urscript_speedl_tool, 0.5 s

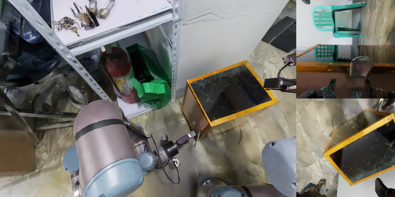R 357 444 217, 13 89 45, -97 1 26, 88. L 133 826 159, 86 0 51, 0 100 0, 55. Camera 1061, -12 90 42, 99 13 0

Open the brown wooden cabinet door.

speedl(in_tool([0.000, 0.000, 0.000, 0.00, 0.00, 0.00]), a=5) # right
rq_move(0) # right
speedl(in_tool([-0.033, 0.015, 0.021, 0.00, -0.09, 0.00]), a=5) # left
rq_move(95) # left
